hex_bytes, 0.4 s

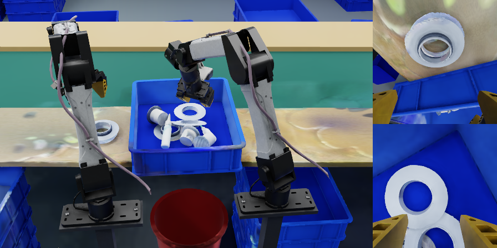R 36 777 1190, 16 91 37, 91 1 -42, 57. L -289 732 1114, 33 94 -9, 31 -2 95, 89. Camera 857, 0 59 81, 100 0 0

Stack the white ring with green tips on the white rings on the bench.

79F83898C79079E7AA6468008008008008008000B4
